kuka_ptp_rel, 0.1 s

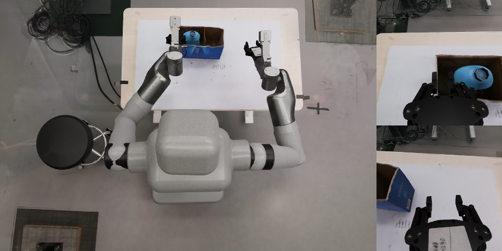R joints 0 44 -4 -115 55 47 -18, 512 -294 214, 83 11 -55, 14 -99 1, 41. L joints -29 8 41 -97 -64 45 67, 561 55 208, 80 1 -60, 2 -100 0, 19. Camera -10 7 1323, 13 -1 -99, 1 -100 1

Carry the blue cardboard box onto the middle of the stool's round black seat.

R: PTP_REL {A1 -0.04, A2 0.07, A3 0.00, A4 -0.07, A5 -0.07, A6 -0.03, A7 0.04}
R: GRIP(42.0)
L: PTP_REL {A1 0.02, A2 -0.46, A3 -0.47, A4 0.14, A5 -0.38, A6 0.30, A7 1.13}
L: GRIP(18.4)
